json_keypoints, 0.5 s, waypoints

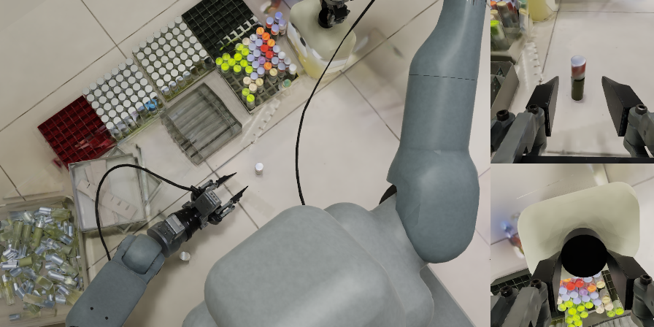R 425 -450 232, 0 0 -100, -95 30 0, 40. L 259 -82 105, 6 -91 -40, -100 -7 0, 39. Camera 88 26 1659, 13 -9 -99, -60 -80 0
{"right": {"points": [425.9, -449.4, 351.7, 453.9, -458.5, 231.6, 397.0, -440.6, 231.8]}, "left": {"points": [251.8, 27.2, 152.9, 229.5, -84.4, 104.8, 288.6, -80.5, 104.7]}}

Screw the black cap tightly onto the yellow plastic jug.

{"right": {"points": [427.2, -449.8, 347.5, 443.5, -472.5, 227.5, 411.3, -427.1, 227.5]}, "left": {"points": [252.0, 27.2, 152.8, 229.1, -84.5, 104.7, 289.2, -80.5, 104.6]}}
